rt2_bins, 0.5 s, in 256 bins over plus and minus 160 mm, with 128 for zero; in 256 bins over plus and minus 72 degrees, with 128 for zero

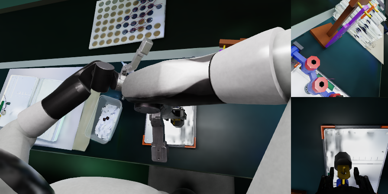R 293 -37 102, 0 0 -100, -2 100 0, 44. L 376 -31 97, 0 -77 -64, -70 -46 55, 0. Camera 145 -199 773, 29 36 -89, 11 -93 -34

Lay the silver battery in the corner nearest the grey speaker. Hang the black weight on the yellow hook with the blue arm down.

0 128 126 150 128 128 128 95 128 145 150 128 128 128 108
